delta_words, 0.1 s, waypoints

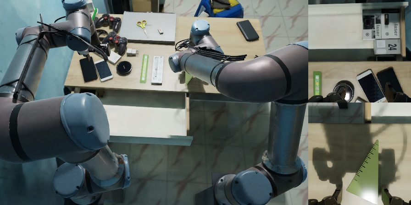R 182 981 691, 0 100 0, -100 0 8, 70. L -274 784 619, 0 100 0, -100 0 8, 72. Camera 997, -2 89 45, 100 2 0

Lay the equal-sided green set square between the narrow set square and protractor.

R right 36 up 56 away 68 cw 10 open 5 L left 1 tipaway 0 open 1
